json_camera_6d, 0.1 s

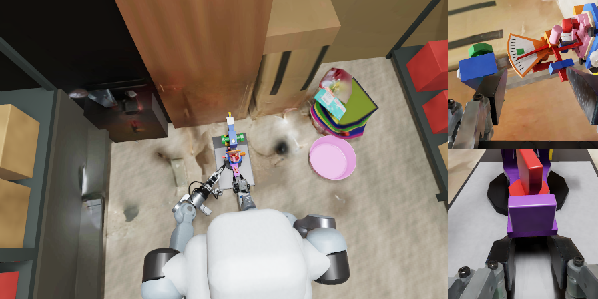R 68 138 1507, -22 -65 73, 97 -24 8, 30. L -4 84 1342, 59 -71 38, -23 30 92, 55. Camera 1493, -1 -34 -94
{"right": {"position": [0.068, 0.138, 1.507], "rotation": [-0.122, -0.721, -0.682, 0.968, -0.239, 0.080], "gripper": 0.030}, "left": {"position": [-0.004, 0.084, 1.342], "rotation": [0.775, 0.632, -0.011, -0.233, 0.302, 0.924], "gripper": 0.055}}

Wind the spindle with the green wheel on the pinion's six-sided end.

{"right": {"position": [0.064, 0.130, 1.508], "rotation": [-0.120, -0.717, -0.687, 0.968, -0.238, 0.079], "gripper": 0.015}, "left": {"position": [-0.005, 0.084, 1.342], "rotation": [0.776, 0.631, -0.012, -0.232, 0.302, 0.925], "gripper": 0.056}}
